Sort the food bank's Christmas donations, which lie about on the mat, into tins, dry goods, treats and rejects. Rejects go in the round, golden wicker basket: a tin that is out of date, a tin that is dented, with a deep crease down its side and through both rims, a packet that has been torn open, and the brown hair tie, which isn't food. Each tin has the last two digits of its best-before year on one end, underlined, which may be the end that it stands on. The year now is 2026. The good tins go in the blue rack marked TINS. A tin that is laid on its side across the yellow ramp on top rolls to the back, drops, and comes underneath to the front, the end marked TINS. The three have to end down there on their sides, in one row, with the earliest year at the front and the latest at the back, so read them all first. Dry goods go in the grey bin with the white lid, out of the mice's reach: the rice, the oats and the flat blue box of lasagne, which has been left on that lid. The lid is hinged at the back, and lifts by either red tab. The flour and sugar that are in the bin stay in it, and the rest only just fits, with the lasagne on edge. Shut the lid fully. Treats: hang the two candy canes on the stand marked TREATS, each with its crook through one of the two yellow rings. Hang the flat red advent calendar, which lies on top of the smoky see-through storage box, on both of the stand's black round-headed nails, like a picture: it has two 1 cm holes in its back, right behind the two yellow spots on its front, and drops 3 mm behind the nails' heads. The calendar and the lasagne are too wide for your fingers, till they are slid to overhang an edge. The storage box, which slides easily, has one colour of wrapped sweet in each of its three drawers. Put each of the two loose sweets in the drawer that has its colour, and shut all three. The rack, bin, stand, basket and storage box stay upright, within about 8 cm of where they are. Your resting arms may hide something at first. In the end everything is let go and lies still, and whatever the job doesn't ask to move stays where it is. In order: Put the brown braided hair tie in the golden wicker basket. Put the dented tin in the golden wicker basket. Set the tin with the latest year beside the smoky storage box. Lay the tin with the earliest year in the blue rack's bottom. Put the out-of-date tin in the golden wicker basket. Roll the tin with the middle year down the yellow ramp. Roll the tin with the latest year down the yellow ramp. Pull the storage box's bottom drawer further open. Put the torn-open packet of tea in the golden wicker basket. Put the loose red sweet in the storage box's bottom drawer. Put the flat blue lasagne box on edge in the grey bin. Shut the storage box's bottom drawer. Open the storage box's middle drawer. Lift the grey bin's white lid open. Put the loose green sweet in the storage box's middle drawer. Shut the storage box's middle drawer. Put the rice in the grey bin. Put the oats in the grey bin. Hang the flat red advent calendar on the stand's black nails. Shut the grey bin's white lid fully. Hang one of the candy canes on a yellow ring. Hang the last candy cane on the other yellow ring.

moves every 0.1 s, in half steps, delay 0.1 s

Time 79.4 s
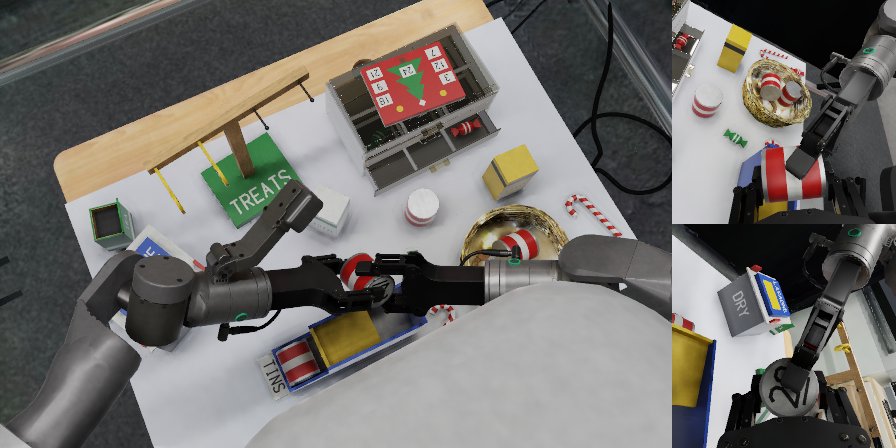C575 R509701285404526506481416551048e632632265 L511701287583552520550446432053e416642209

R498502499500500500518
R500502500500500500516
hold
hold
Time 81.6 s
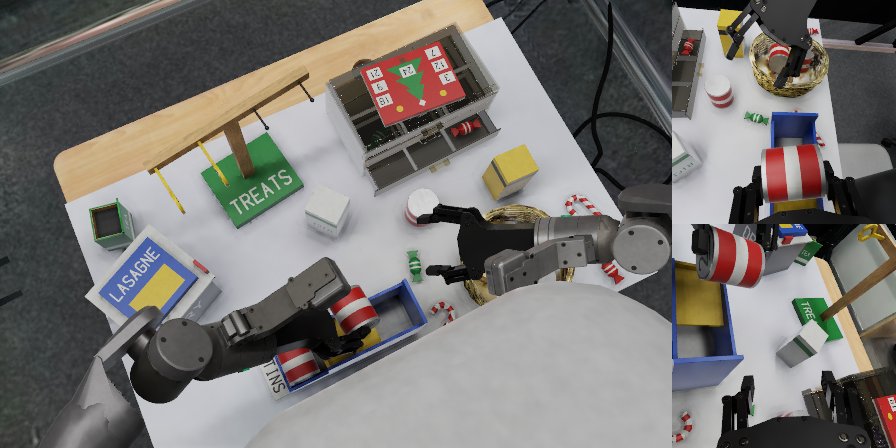C575 R531714302414550509481452586064e636621272 L506710277570565529547489412053e412638201

R515536553472516487500 L498554472515508511490
R515536553472516487500 L496540484506504506490
R515536553473516485500 L499516489
R512530550475514486500
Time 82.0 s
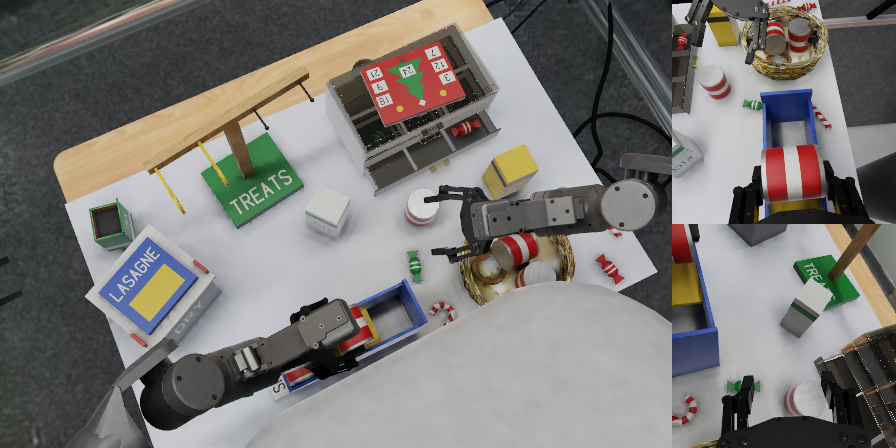C575 R534722311421561506487474596064e633625274 L506717273567567532543500410053e412638199

R510524543480512490500
R508520536483510493500
R504510520491506495500
R503508518493504496500
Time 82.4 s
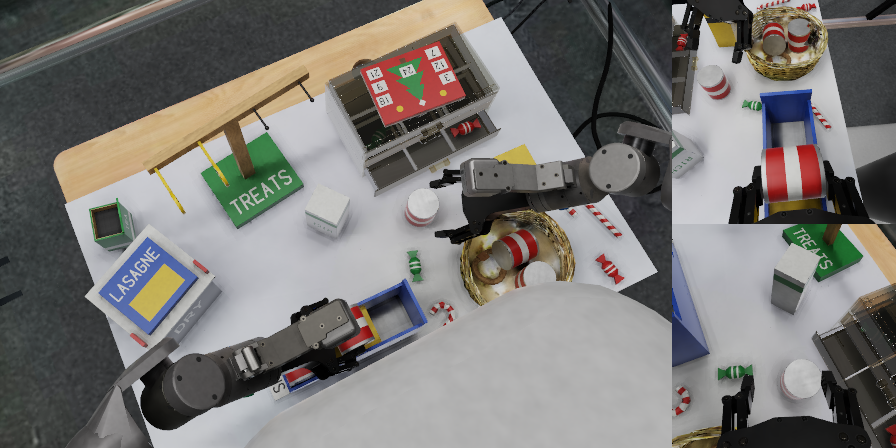C575 R537727318426567502492488599064e630630275 L506717273567567532543500410053e412638199

R504510516490504497500
R503510518490506497500
R504508514493504496500
R503508511493504496500
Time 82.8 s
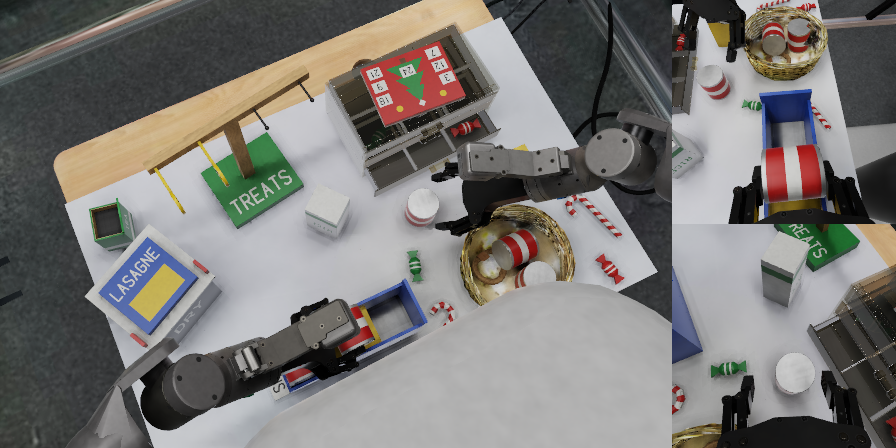C575 R538729321428569501495494600064e628632276 L506717273567567532543500410053e412638199

R503508511492504498500
R503508511492504498500
R501506509494502498500
R499502504
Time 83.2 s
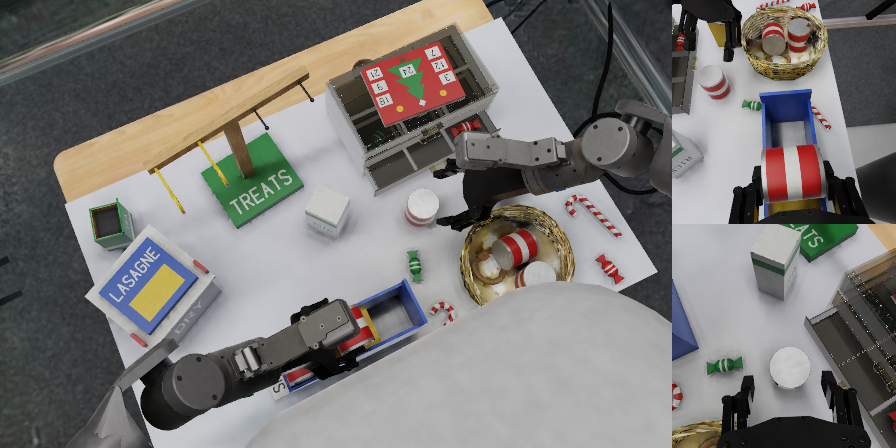C575 R538731323429571499497499600064e627633277 L506717273567567532543500410053e412638199

hold
hold
hold
L500506500
L500512500
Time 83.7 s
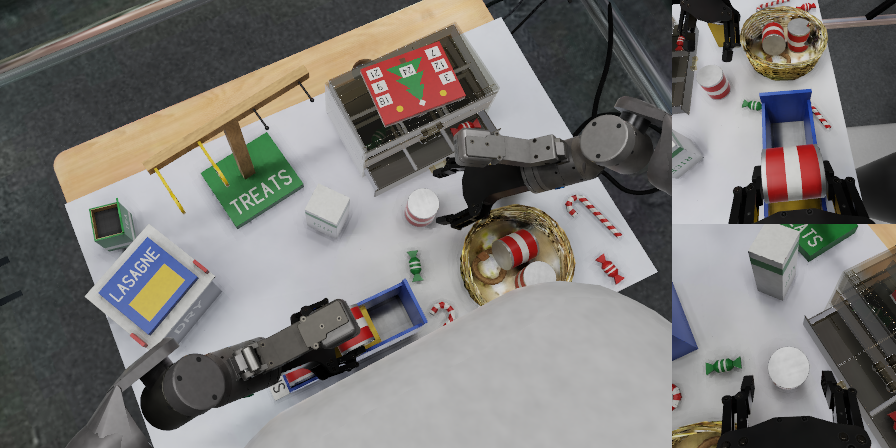C575 R538731323429571498498500600064e626634278 L506717273567567532543500410053e412638199

L502512501
L502510499
L502512499
L502512499
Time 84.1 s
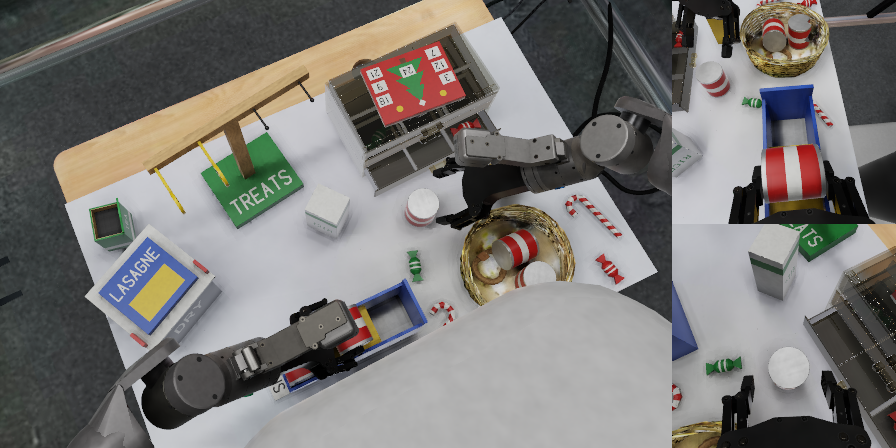C575 R538731323429571498498500600064e626634278 L505719273567567532543500410053e412639199

L502512499
L502512501
L502510499
L502510499
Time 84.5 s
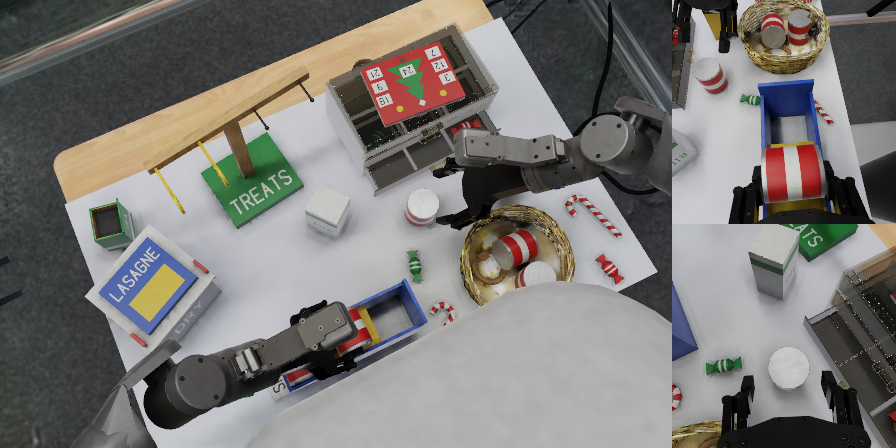C575 R538731323429571498498500600064e626634278 L505722273567567532543500410053e413640199

L502514501
L502512501
L502504501
L504500501
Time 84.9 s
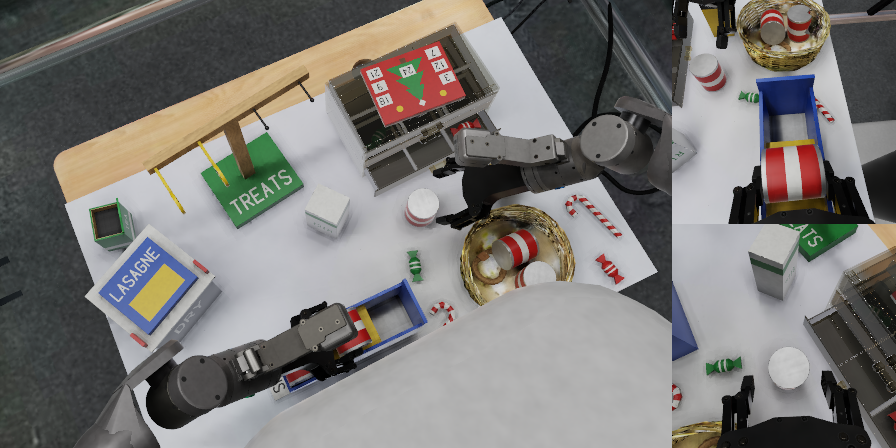C575 R538731323429571498498500600064e626634278 L505724273567567532543500410053e413640200

hold
hold
hold
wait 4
R489526501 L500500500502500501514
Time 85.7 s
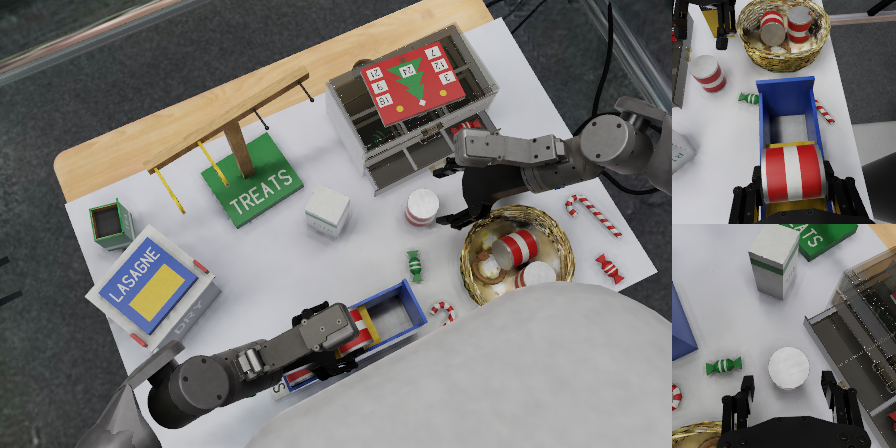C575 R538731323429571498498500600064e626634278 L506724273567567532543500410053e414641200

R479552502 L500500500502500501512
R473560500 L501500498500500500511
R474554503
R480542502 L495476494
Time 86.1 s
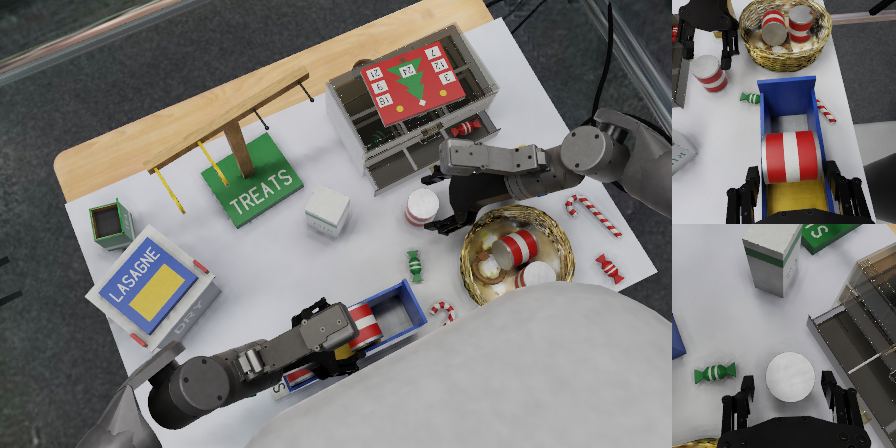C575 R534740323429571498498500600064e620641278 L506724273567567533543501410064e413640200

R487530500 L490458493
R493520502 L487452496
R498512501 L491470501
R499504502 L494476500
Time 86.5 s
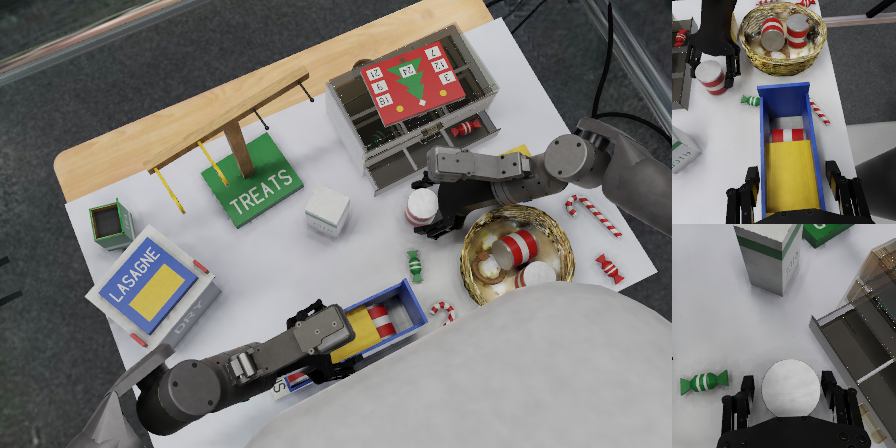C575 R532746323429571498498500600064e616645278 L504718272567567532543500410064e411637197

L492476500
L492476500
L494478500
L494480500
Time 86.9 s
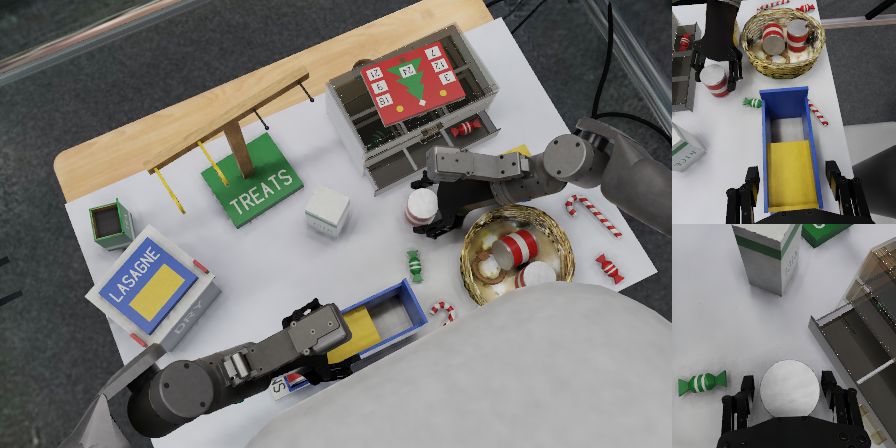C575 R532746324429571498498500600064e615645278 L503714271567567532543500410064e410635196

L494482500
L494484500
L496484501
L496488501
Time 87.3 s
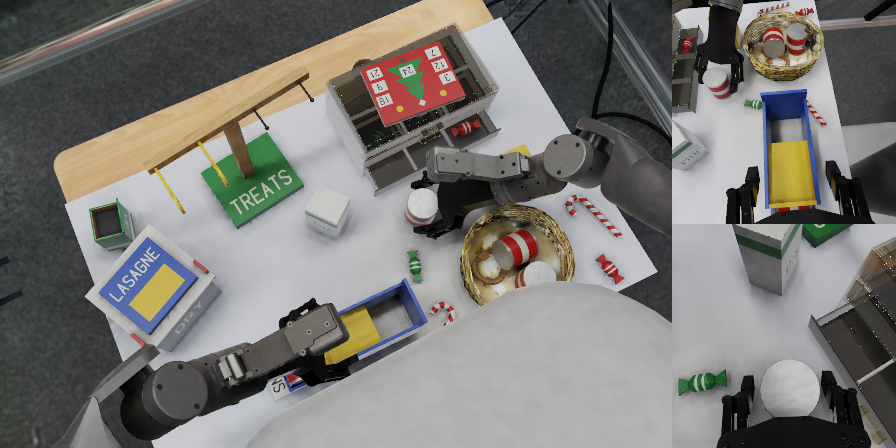C575 R532746324429571498498500600064e615645278 L503711271567567532543500410064e409633195

L498492501
L498496501
hold
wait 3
R500500500500502500460
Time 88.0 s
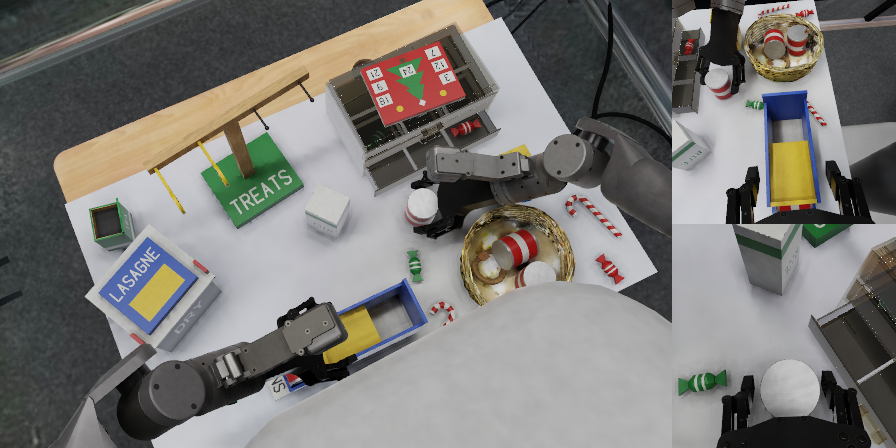C575 R532746324429571498498500600064e615645278 L502710271567567532543500410064e409633195

R500500500500502500460
R499500498500500500460
R499500498500500500460
R498500499500500500460
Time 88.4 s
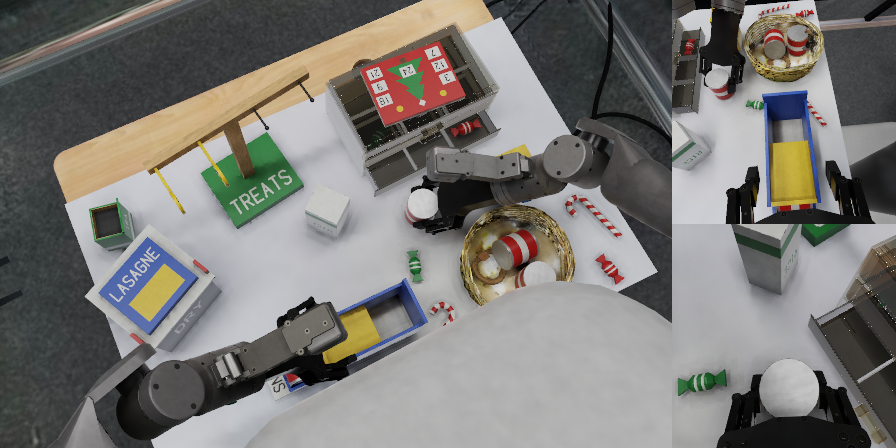C575 R532746324430571499498500600048e615645278 L502709271567567532543500410064e409633195

R500498500500500500460
R500500500
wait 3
R499470498 L498496506493498496508
R499440498 L499490510485496489508
R498420499 L494490519483494488505
